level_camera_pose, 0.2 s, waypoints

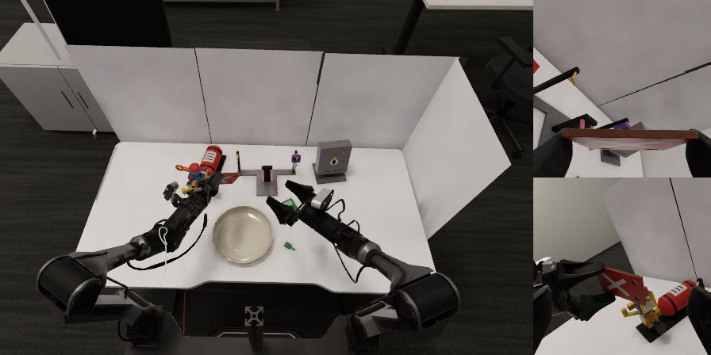R 47 722 433, -79 -9 61, 53 40 75, 94. L -148 780 503, 46 13 88, 44 -89 -10, 78. Camera 1028, 1 83 55, 100 -1 0
R512681358421491561553540575094 L463695376546513588544411490078

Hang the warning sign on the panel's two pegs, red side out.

R506685367427494568547568556094 L467695380545517587519402510072
